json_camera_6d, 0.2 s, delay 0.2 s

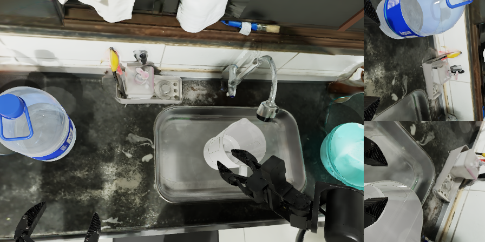R 137 116 776, -56 -39 73, 78 -56 30, 51. L -253 194 593, 6 -62 79, 96 25 12, 105. Camera 865, 19 -25 -95
{"right": {"position": [0.137, 0.116, 0.776], "rotation": [-0.291, -0.735, -0.613, 0.777, -0.556, 0.297], "gripper": 0.051}, "left": {"position": [-0.253, 0.194, 0.593], "rotation": [0.274, -0.747, -0.606, 0.960, 0.252, 0.124], "gripper": 0.105}}

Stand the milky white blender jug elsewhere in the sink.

{"right": {"position": [0.134, 0.113, 0.780], "rotation": [-0.290, -0.735, -0.613, 0.778, -0.554, 0.297], "gripper": 0.011}, "left": {"position": [-0.253, 0.194, 0.593], "rotation": [0.274, -0.747, -0.606, 0.960, 0.252, 0.124], "gripper": 0.105}}
